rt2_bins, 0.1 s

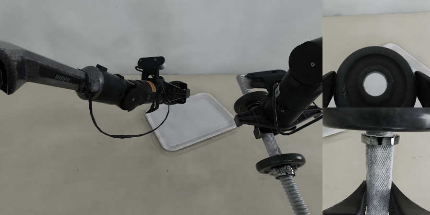R 307 -245 109, 24 -7 -97, 8 -99 9, 24. L 476 -35 102, 69 -50 -51, -44 -86 25, 94. Camera 13 -10 446, 75 2 -66, 1 -100 -2

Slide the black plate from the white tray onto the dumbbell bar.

0 128 126 129 127 125 143 255 123 126 136 114 130 125 120
